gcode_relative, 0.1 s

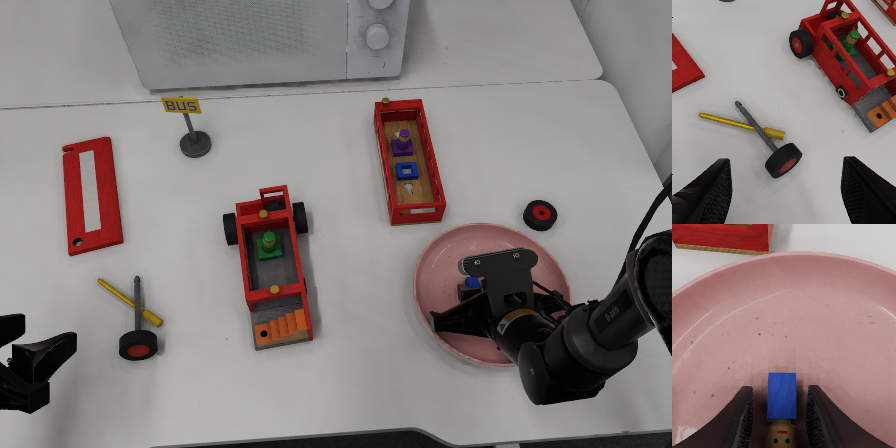R 306 -265 17, 71 7 -70, 10 -99 1, 29. L 216 224 178, 63 -40 -67, -42 -90 15, 59. Camera 0 -54 693, 53 -4 -85, -7 -100 0

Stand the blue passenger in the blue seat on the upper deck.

T1 G91 G1 X0.0 Y1.5 Z0.2 A0.0 B0.0 C0.3 S27.3
T2 G91 G1 X0.0 Y0.0 Z0.0 A0.0 B0.0 C0.0 S60.0
